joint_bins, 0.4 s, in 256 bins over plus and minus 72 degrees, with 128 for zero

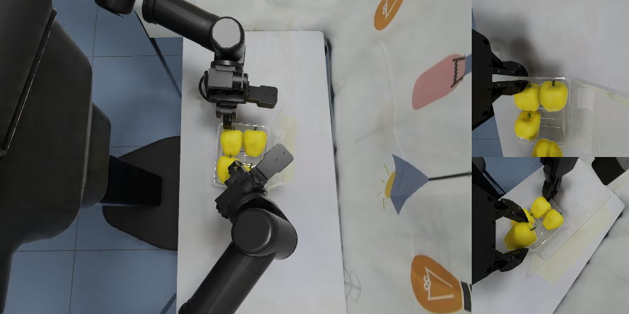R joints -26 -26 51 -106 -93 76 -55, 288 -10 117, 12 25 -96, 67 -73 -11, 69. L joints 1 34 -22 -104 101 69 66, 231 172 49, -1 -12 -99, -10 -99 12, 9. Camera 256 -98 889, 0 19 -98, 100 -1 -1

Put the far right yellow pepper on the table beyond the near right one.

102 95 163 109 188 116 217 98 128 128 128 128 128 128 128 0
